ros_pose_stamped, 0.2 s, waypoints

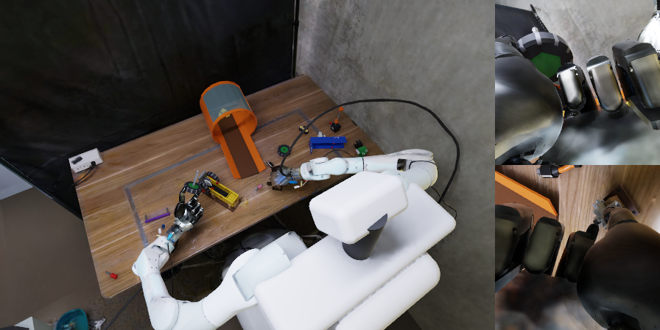R 398 -142 46, 16 -10 -98, -65 -76 -3, 14, tips 38 -145 240, 39 -167 239, 32 -137 143, 51 -142 133, 63 -143 118. L 466 236 224, 29 -56 78, 6 -80 -60, 70, tips -50 127 237, -52 210 237, -17 148 143, 1 156 132, 19 160 122. Camera -127 333 1249, 48 -28 -83, -50 -86 0
right_pose: {position: {x: 0.3979, y: -0.1415, z: 0.0460}, orientation: {x: 0.933, y: -0.347, z: 0.091, w: 0.020}}
right_gripper: {position: 0.0142}
right_thumb: {thumb_x: 0.0379, thumb_y: -0.1449, thumb_z: 0.2400}
right_index: {index_x: 0.0386, index_y: -0.1665, index_z: 0.2391}
right_middle: {middle_x: 0.0316, middle_y: -0.1371, middle_z: 0.1433}
right_ring: {ring_x: 0.0508, ring_y: -0.1420, ring_z: 0.1328}
right_little: {little_x: 0.0625, little_y: -0.1435, little_z: 0.1182}
left_pose: {position: {x: 0.4656, y: 0.2365, z: 0.2235}, orientation: {x: -0.131, y: 0.309, z: -0.939, w: 0.075}}
left_gripper: {position: 0.0700}
left_thumb: {thumb_x: -0.0496, thumb_y: 0.1272, thumb_z: 0.2373}
left_index: {index_x: -0.0516, index_y: 0.2102, index_z: 0.2369}
left_middle: {middle_x: -0.0171, middle_y: 0.1482, middle_z: 0.1432}
left_ring: {ring_x: 0.0006, ring_y: 0.1560, ring_z: 0.1323}
left_little: {little_x: 0.0189, little_y: 0.1604, little_z: 0.1219}

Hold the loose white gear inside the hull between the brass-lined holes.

right_pose: {position: {x: 0.3967, y: -0.1424, z: 0.0418}, orientation: {x: 0.933, y: -0.347, z: 0.090, w: 0.023}}
right_gripper: {position: 0.0000}
right_thumb: {thumb_x: 0.0398, thumb_y: -0.1505, thumb_z: 0.2367}
right_index: {index_x: 0.0394, index_y: -0.1595, index_z: 0.2353}
left_pose: {position: {x: 0.4656, y: 0.2364, z: 0.2234}, orientation: {x: -0.131, y: 0.309, z: -0.939, w: 0.075}}
left_gripper: {position: 0.0272}
left_thumb: {thumb_x: -0.0497, thumb_y: 0.1271, thumb_z: 0.2373}
